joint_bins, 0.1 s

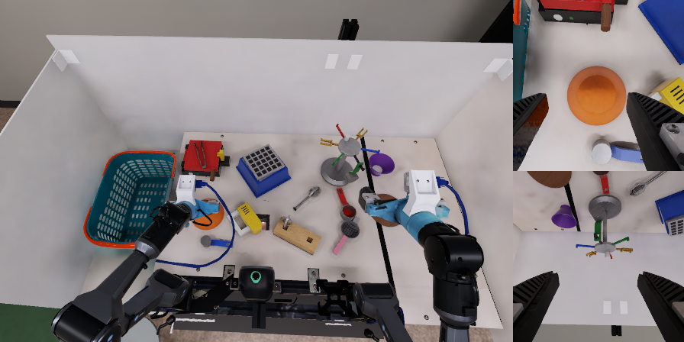R joints 1 42 -67 -2 70 2, 210 -284 478, 76 -1 -65, 0 100 -2, 96. L joints -23 59 -37 16 45 -32, 246 241 271, 51 0 -86, 3 -100 1, 86. Camera -89 29 1077, 50 3 -86, 4 -100 -1

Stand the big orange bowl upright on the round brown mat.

128 128 128 128 128 128 255 126 129 130 131 127 123 227
